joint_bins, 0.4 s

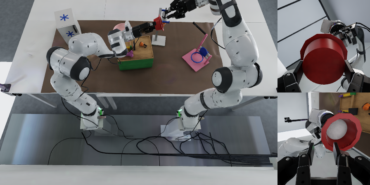R joints 25 -16 -19 -105 54 93 2, 461 -158 508, -7 86 -51, 3 -51 -86, 39. L joints -35 1 -2 -125 -131 102 76, 460 -99 427, 7 -92 38, -48 30 82, 75. Camera -310 20 1193, 36 -1 -93, 1 -100 1

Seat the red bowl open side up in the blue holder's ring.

128 128 128 128 128 128 128 115 128 128 128 128 128 128 128 100
